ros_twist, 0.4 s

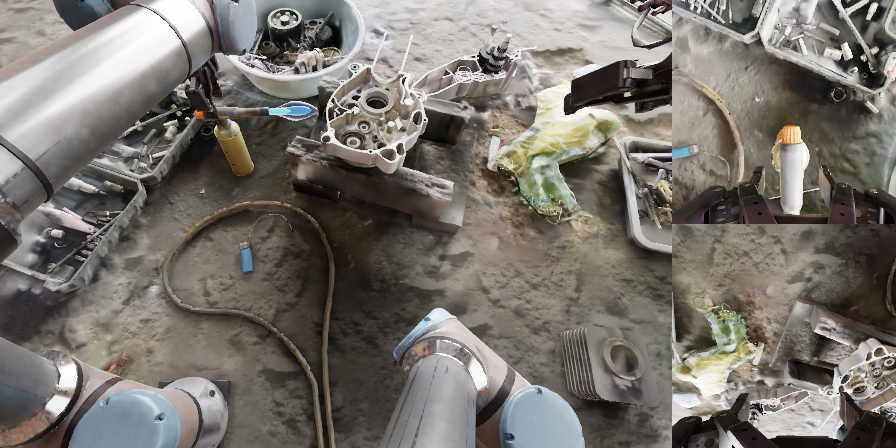R 381 -340 437, 49 2 -87, -2 100 1, 88. L 593 245 232, -1 0 -100, 100 1 -1, 56. Camera 73 1 744, 42 -1 -91, -1 -100 1

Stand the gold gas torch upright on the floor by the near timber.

right_twist: {linear: {x: 0.000, y: 0.000, z: 0.000}, angular: {x: 0.00, y: 0.00, z: 0.00}}
right_gripper: {position: 0.088}
left_twist: {linear: {x: 0.003, y: 0.002, z: -0.023}, angular: {x: 0.00, y: 0.00, z: 0.00}}
left_gripper: {position: 0.056}
